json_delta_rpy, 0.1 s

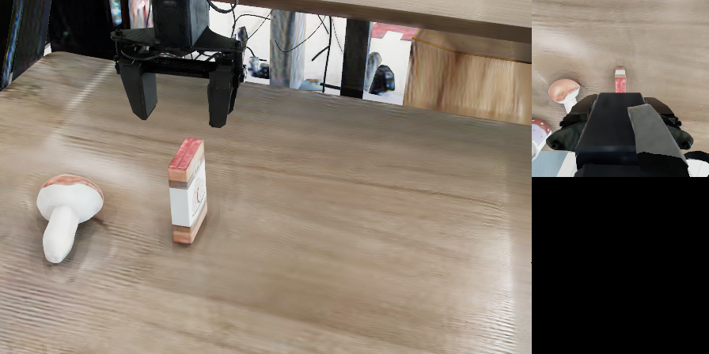R 379 29 121, 1 -1 -100, 12 -99 1, 50. Camera -124 -221 435, 78 28 -56, 34 -94 0

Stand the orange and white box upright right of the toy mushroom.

{"done": true}
